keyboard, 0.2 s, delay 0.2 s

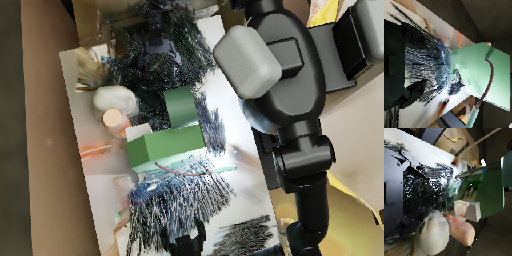R -107 1616 453, 7 67 -74, -99 0 -10, 91. L -43 1631 -38, -21 67 72, 96 1 28, 92. Camera 1739, 0 99 17, 100 0 0

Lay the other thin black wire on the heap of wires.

R> f1
